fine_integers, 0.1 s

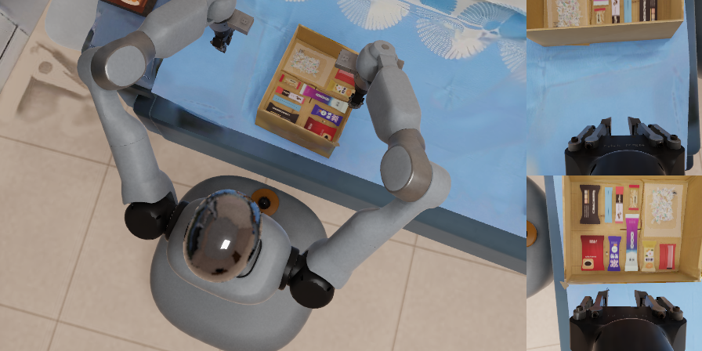R 522 -151 193, 0 2 -100, 100 -5 0, 40. L 543 263 165, 1 0 -100, -100 5 -1, 26. Camera -54 -100 1737, 17 7 -98, 38 -93 0
52186,-15056,19335,-22692,-21542,-146,4009,54316,26300,16495,-21542,22691,-129,2557

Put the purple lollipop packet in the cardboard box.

done
